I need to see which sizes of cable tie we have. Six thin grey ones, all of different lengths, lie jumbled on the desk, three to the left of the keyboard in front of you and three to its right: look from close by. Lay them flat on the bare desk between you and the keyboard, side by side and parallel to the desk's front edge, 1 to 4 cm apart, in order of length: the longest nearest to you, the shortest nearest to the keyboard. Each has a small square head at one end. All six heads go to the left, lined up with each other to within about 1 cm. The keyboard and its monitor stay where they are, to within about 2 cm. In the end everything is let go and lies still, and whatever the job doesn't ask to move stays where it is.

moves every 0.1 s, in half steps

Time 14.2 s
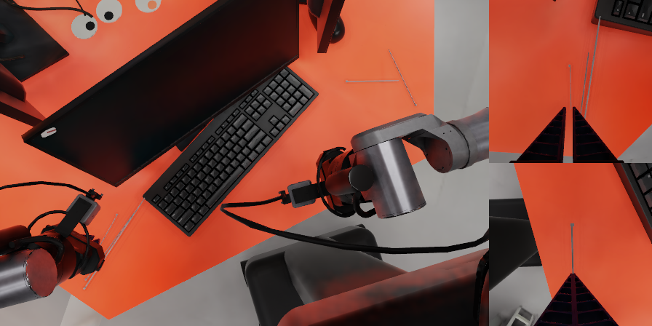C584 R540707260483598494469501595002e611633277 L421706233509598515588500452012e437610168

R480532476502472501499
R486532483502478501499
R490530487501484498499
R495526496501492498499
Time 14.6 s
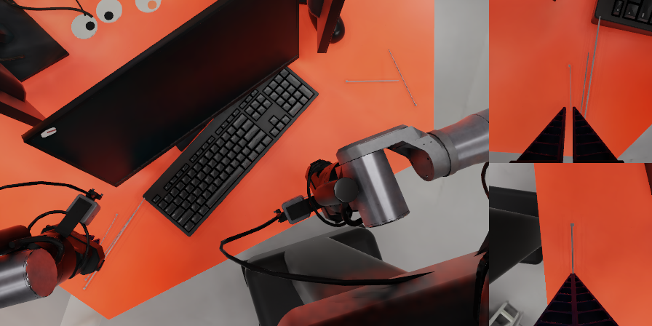C584 R537714256484598492456500590002e607634276 L421706233509598515588500452012e437610168

R497522501
R499516502
R498510499
R498504499
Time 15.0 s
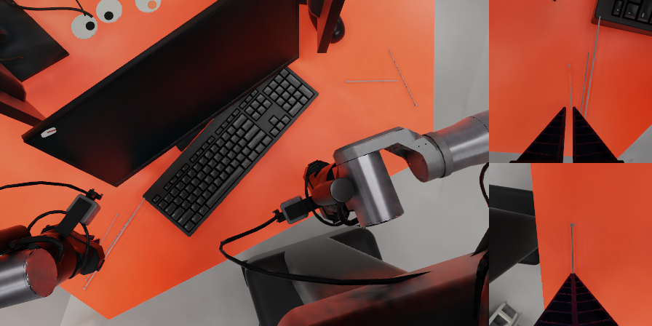C584 R537716256484598492455500590002e606635276 L421706233509598515588500452012e437610168

hold
R498500499500500500514
R497500501500500500510
R499500502500500500506
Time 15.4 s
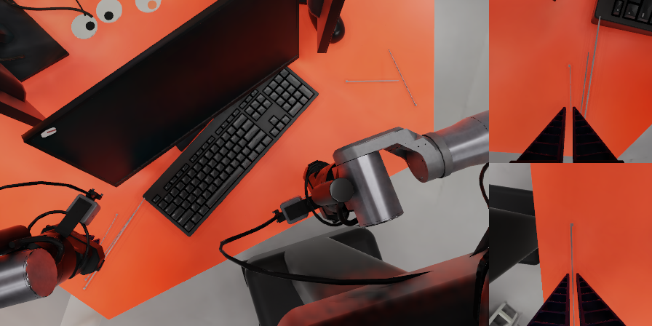C584 R537717256484598492456500590012e606635276 L421706233509598515588500452012e437610168

hold
hold
hold
R498486499
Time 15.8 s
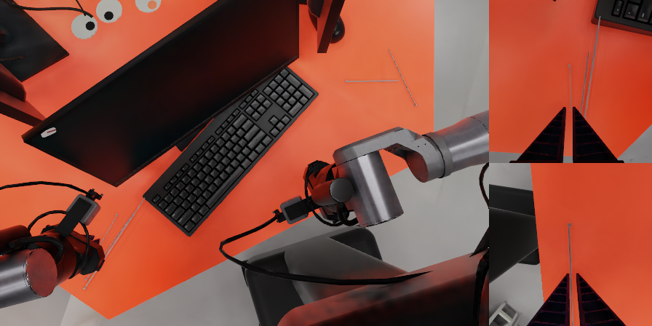C584 R537716256484598492455500590012e606635276 L421706233509598515588500452012e437610168

R498474499
R498468504
R498470504
R498474504
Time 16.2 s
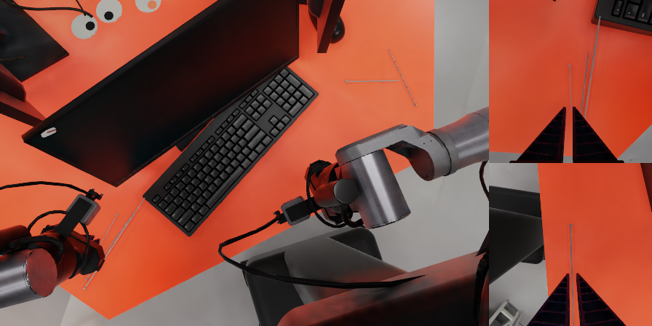C584 R537711256484598492455500589012e606634277 L421706233509598515588500452012e437610168

R498480504
R500484504
R500486504
R498488504 Le494490504
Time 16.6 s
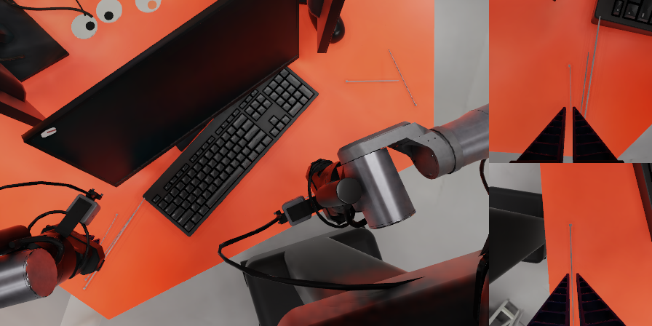C584 R537708256484598492455500589012e606633278 L421706233509598515588500452012e437610168

R498488504 Le494490504
R499488502
R499490502
R501494503
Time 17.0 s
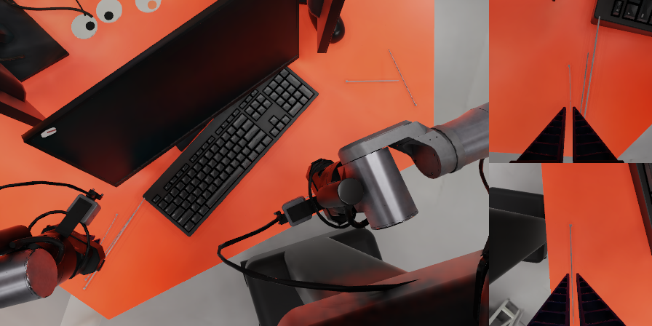C584 R537706256484598492455500589012e606632278 L421706233509598515588500452012e436609168

R500496504
R500498504
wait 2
L499516497
L498530495
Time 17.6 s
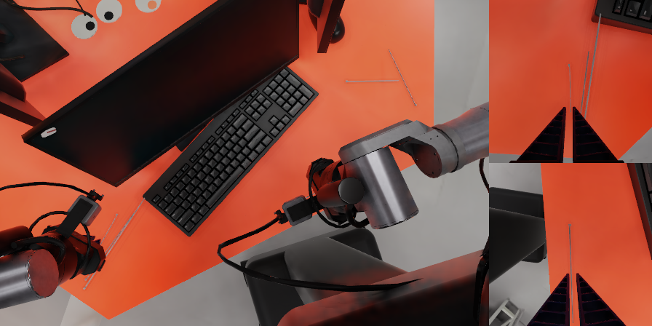C584 R537706256484598492455500589012e606632279 L421708232509598515588500452012e437610168

L500532496
L498520499
L497516501
L497516501
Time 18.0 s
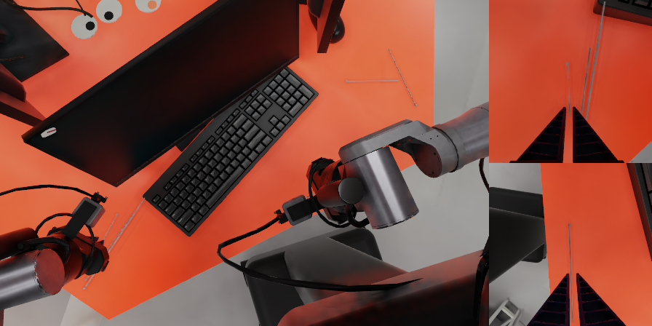C584 R537705256484598492455500589012e606632279 L421712231509598515588500452012e438613169

L499514502
L498512504
L498510504
L499506502
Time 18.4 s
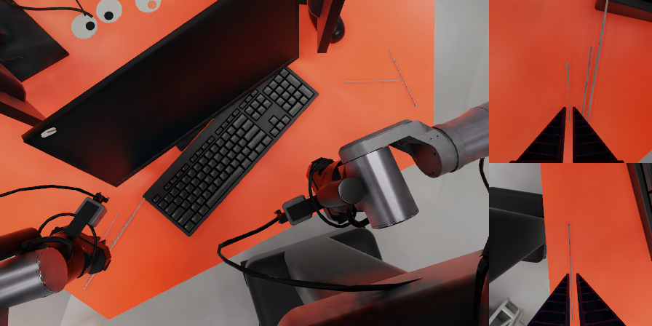C584 R537705256484598492455500589012e606632279 L421715231509598515588499452012e438614169

L499506502
L498508504e495496507
L500508504e495496507
L497504501
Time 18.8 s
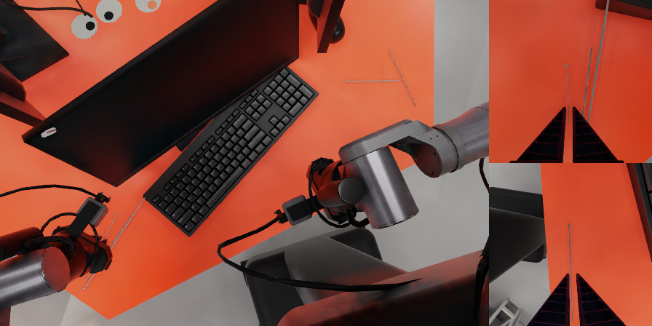C584 R537705256484598492455500589012e606632279 L421716232509598515588500452012e438614170

hold
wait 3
L499502502
L499504502
hold
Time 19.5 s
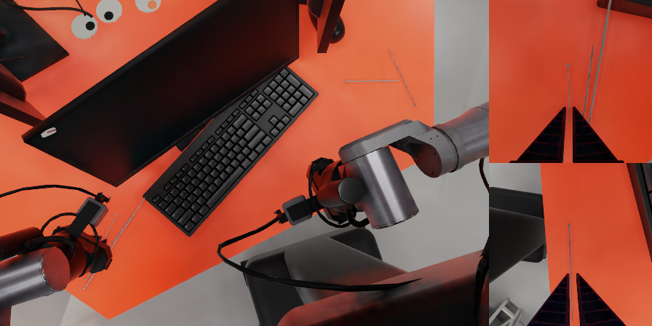C584 R537705256484598492455500589012e606632279 L421717232509598515588500452012e438614170

hold
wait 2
L502502501
L502504501
hold
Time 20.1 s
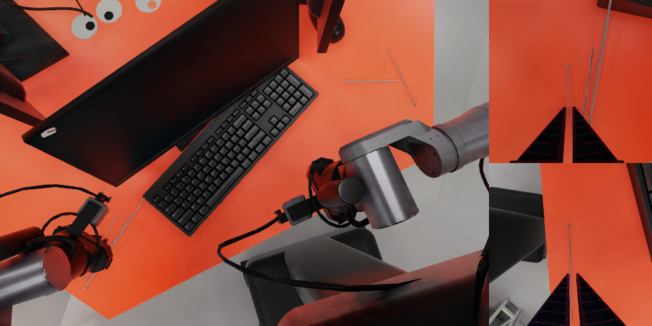C584 R537705256484598492455500589012e606632279 L421717232509598515588500452012e438615170

hold
hold
hold
L500502500500498500489
L500502500500498500489
